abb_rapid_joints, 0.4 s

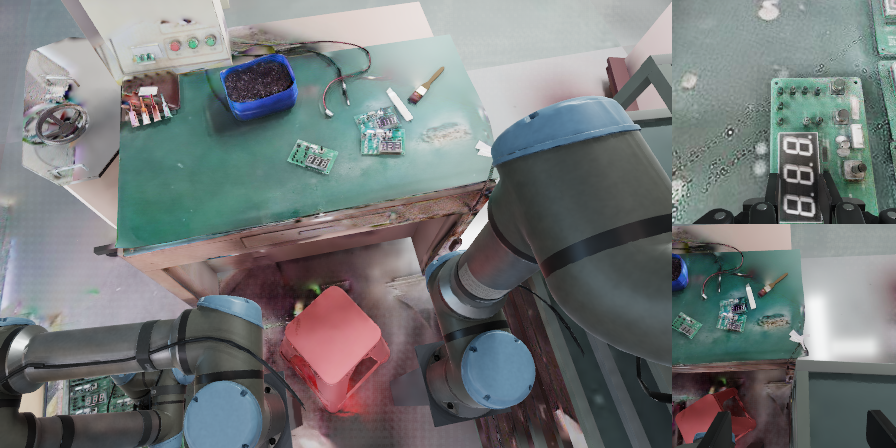R joints 1 -93 24 -21 -64 -89, 258 -443 1181, 47 1 -88, 0 -100 -1, 87. L joints -4 -180 -119 24 116 -101, 36 537 40, -46 -4 -88, -9 100 0, 29. Camera -11 48 1373, 41 -7 -91, -17 -98 0
T_ROB_R: MoveAbsJ [1.2,-92.7,24.5,-21.0,-63.7,-88.9], vmax, fine, tool0;
T_ROB_R: g_MoveTo 87.0;
T_ROB_L: MoveAbsJ [-4.1,-180.4,-118.7,23.7,115.9,-100.6], vmax, fine, tool0;
T_ROB_L: g_MoveTo 28.6;

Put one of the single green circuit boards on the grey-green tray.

T_ROB_L: MoveAbsJ [-4.1,-181.8,-117.2,23.5,115.9,-100.5], vmax, fine, tool0;
T_ROB_L: g_MoveTo 0.2;
